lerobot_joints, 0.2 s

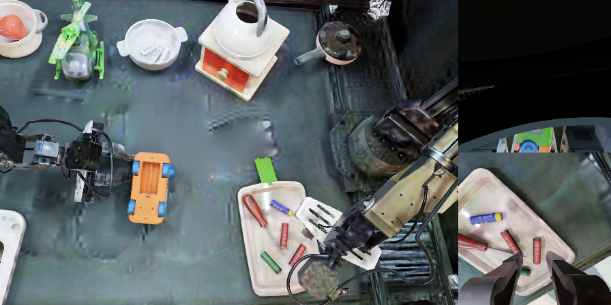R joints 45 -8 41 0 53 -4, -197 -277 76, -4 4 -100, -65 -76 -1, 27. L joints -7 25 58 -7 -59 11, -35 59 14, -4 -91 -41, 98 -11 16, 22. Camera -253 3 713, 33 -18 -92, -7 -98 17
{"right_j1.pos": 44.8, "right_j2.pos": -7.8, "right_j3.pos": 40.9, "right_j4.pos": -0.4, "right_j5.pos": 53.1, "right_j6.pos": -4.0, "right_grip.pos": 44, "left_j1.pos": -7.2, "left_j2.pos": 25.1, "left_j3.pos": 58.1, "left_j4.pos": -6.7, "left_j5.pos": -59.1, "left_j6.pos": 11.4, "left_grip.pos": 36}

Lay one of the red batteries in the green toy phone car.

{"right_j1.pos": 46.5, "right_j2.pos": -4.5, "right_j3.pos": 40.9, "right_j4.pos": -0.3, "right_j5.pos": 52.2, "right_j6.pos": -1.9, "right_grip.pos": 46, "left_j1.pos": -7.2, "left_j2.pos": 25.1, "left_j3.pos": 58.1, "left_j4.pos": -6.7, "left_j5.pos": -59.1, "left_j6.pos": 11.4, "left_grip.pos": 0}
